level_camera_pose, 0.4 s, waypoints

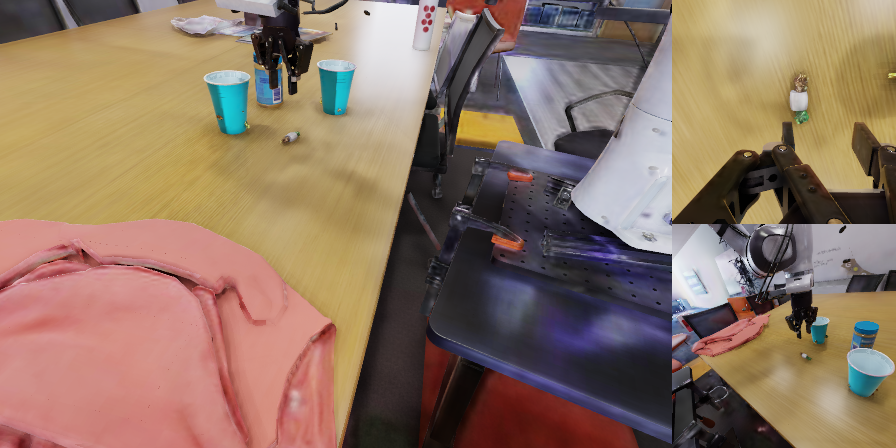R -95 258 805, 2 100 0, -82 2 57, 47. Camera 378, 3 60 80, 100 -5 0
R476564451502600500418502557047

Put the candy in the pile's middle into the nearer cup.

R479581452500600500418500558047
